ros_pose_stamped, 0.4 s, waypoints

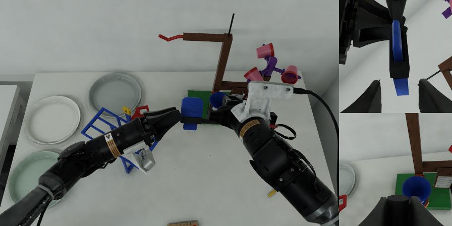R 342 -131 338, 82 14 -55, 3 -98 -20, 16. L 310 -4 339, 40 -90 16, 67 18 -72, 29. Camera -12 5 912, 50 0 -87, 0 -100 0
right_pose: {position: {x: 0.3417, y: -0.1315, z: 0.3384}, orientation: {x: -0.879, y: 0.034, z: -0.465, w: 0.098}}
right_gripper: {position: 0.0157}
left_pose: {position: {x: 0.3102, y: -0.0040, z: 0.3390}, orientation: {x: 0.107, y: 0.641, z: -0.633, w: 0.421}}
left_gripper: {position: 0.0289}

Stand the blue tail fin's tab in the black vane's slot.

right_pose: {position: {x: 0.3582, y: -0.1260, z: 0.3639}, orientation: {x: -0.860, y: -0.014, z: -0.496, w: 0.121}}
right_gripper: {position: 0.0008}
left_pose: {position: {x: 0.3037, y: 0.0337, z: 0.3255}, orientation: {x: -0.011, y: 0.671, z: -0.631, w: 0.389}}
left_gripper: {position: 0.0288}
